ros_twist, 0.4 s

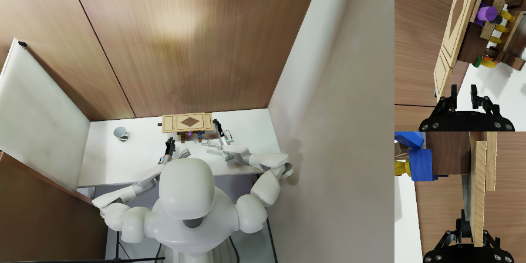R 629 -179 153, 97 23 0, 0 1 100, 14. L 515 110 150, 96 -17 -23, -27 -32 -91, 21. Camera -136 -29 1298, 52 -2 -85, -7 -100 -3

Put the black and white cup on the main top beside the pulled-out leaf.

right_twist: {linear: {x: 0.001, y: 0.037, z: -0.003}, angular: {x: 0.00, y: 0.00, z: 0.00}}
right_gripper: {position: 0.000}
left_twist: {linear: {x: 0.023, y: 0.113, z: -0.011}, angular: {x: -0.21, y: 0.28, z: 0.12}}
left_gripper: {position: 0.022}
